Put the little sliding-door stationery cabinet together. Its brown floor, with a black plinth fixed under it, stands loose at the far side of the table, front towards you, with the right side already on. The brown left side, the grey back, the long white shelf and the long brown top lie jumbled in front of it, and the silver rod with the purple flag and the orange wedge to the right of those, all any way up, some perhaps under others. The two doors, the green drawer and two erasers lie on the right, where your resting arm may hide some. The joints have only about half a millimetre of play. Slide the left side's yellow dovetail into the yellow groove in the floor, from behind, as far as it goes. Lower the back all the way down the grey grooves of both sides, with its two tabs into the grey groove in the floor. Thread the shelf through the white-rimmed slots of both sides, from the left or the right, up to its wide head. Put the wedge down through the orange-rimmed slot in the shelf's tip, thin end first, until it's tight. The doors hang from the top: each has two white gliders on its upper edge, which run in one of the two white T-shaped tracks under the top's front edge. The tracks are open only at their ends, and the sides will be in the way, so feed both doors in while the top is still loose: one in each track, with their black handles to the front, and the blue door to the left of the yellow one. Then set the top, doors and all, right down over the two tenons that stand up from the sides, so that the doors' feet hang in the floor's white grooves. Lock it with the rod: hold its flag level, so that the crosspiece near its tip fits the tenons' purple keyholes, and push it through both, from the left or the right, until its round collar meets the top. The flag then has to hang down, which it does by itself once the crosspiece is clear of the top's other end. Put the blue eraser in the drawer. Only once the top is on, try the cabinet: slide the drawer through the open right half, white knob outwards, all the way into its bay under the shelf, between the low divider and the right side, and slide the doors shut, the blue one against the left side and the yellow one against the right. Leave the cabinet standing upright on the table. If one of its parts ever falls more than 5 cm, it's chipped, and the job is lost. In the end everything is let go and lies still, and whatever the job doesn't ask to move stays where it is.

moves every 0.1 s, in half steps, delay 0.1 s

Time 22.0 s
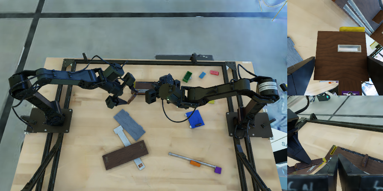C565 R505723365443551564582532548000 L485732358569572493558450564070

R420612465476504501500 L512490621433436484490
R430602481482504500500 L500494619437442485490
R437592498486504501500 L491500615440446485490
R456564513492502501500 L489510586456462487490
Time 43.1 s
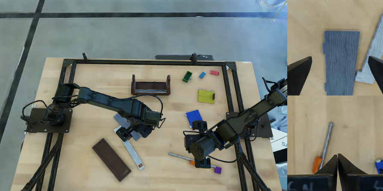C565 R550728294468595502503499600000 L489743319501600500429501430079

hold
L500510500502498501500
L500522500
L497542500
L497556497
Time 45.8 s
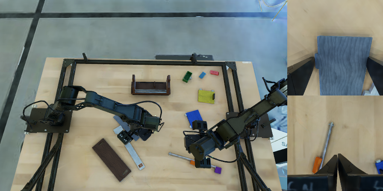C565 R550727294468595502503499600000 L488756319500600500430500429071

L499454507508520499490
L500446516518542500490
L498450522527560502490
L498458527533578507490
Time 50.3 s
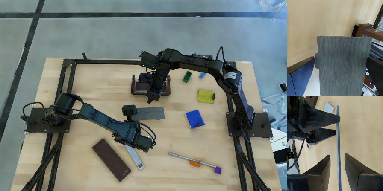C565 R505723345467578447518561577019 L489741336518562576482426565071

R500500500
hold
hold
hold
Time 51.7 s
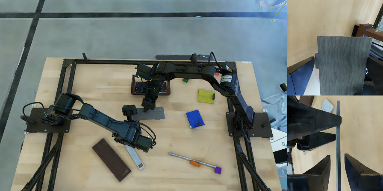C565 R500734338467577446517561577019 L489741336518562576482426565071

hold
R500500500500500500480
R500500500500498500480
R500500500500498500491
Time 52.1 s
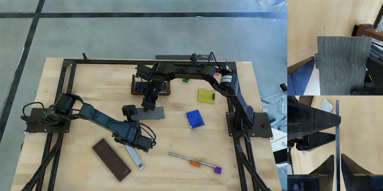C565 R500734338467577446517561577009 L489741336518562576482426565071

hold
hold
hold
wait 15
L502500501500500500514
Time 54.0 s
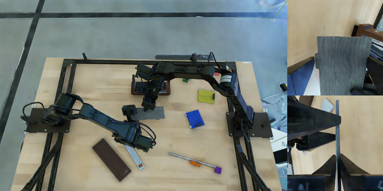C565 R500734338467577446516561577004 L489741336518562576482426564071

L500500500500500500510
L501500498500500500507
hold
hold
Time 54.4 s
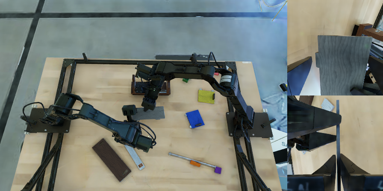C565 R500734338467577446516561578004 L489741336518562576482426565079

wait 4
L498496496
L496492492
L495484478
L493476471
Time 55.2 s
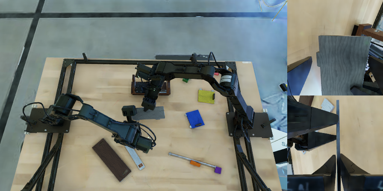C565 R500734338467577446516561578004 L489740335518562577483425564079

R504488511 L492478475
R508476519 L495484481
R521448541 L502492491496494489500
R530426555503500500497 L510496498492488478500
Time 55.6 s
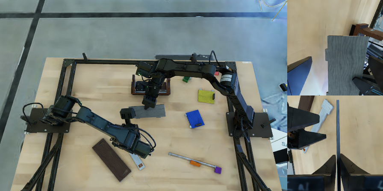C565 R501732340468578446517561577004 L488736331518562577482425564079

R537414575512498505497 L516500508486476457500
R541418585521496509497 L524500512483466439500
R530432605542494519497 L530498514478458425500
R522446619558492521497 L531498515475454420500
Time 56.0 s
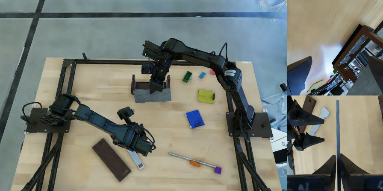C565 R508715357464581453512553584004 L492736332524562575448443564079

R514456625566492521497 L532500518472454417500
R511458625569494517497 L532504518472454417500
R500484601557498513497 L528508520469454418500
R489506576542498509497 L525508520469456418500
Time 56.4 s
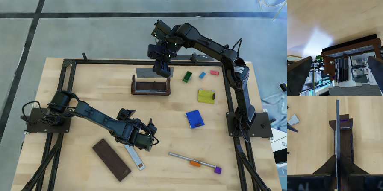C565 R510707381455588489502514599004 L498736335534558574411495545079

R482534534522498505497 L522508521468456416500
R481550510509500502497 L521506522466458418500
R487542497 L517502524465458417500
R494524495 L514500527465460417500
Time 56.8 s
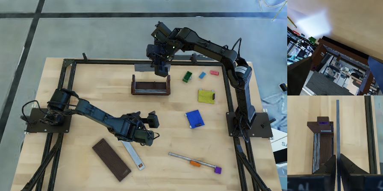C565 R508713388452588501500499600004 L502738339542552574413547516079

R500508497 L510494526464460418500
L507494526462462417500
L504492527462464417500
L500492528462466417500
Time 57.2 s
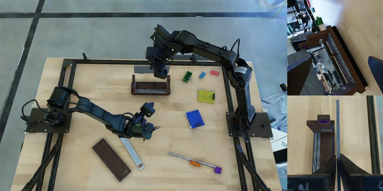C565 R507716387452588501500499600004 L504737345549543576461589475079

L494486529460466416500
L492484529460468413500
L489488530460470413500
L489492530460470416500
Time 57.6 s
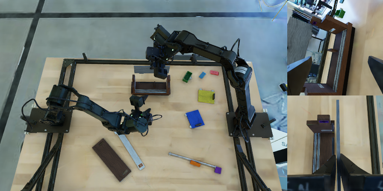C565 R507716387452588501501499600004 L503735350553534578516586452079

L483498530460472416500
L480504530460474413500
L477506528464478418500
L476504527467480424500
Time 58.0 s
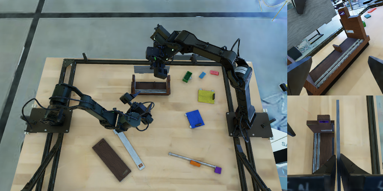C565 R507716388452588501501499600004 L500735357553522582572538442079

L482502519476486444500
L486500514485492465500
L493500505493498484500
L496502502
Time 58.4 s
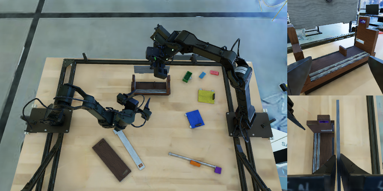C565 R507716388452588501501499600004 L497735361552515584585502447079

hold
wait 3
R498504499
R498504496
R499510492
